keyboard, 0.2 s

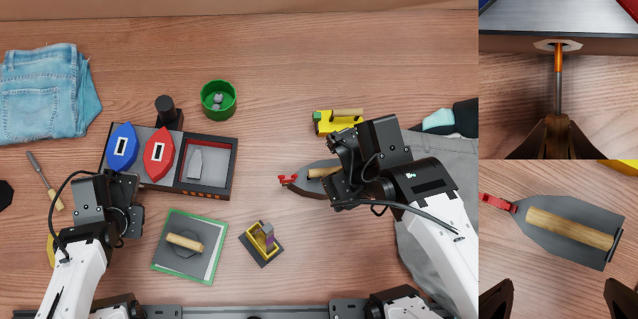R 198 744 228, -15 94 29, 89 0 46, 67. L -236 864 197, 6 91 42, 99 -1 -13, 16. Camera 893, 0 94 34, 100 0 0

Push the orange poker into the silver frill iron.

L> a1 s2 x16
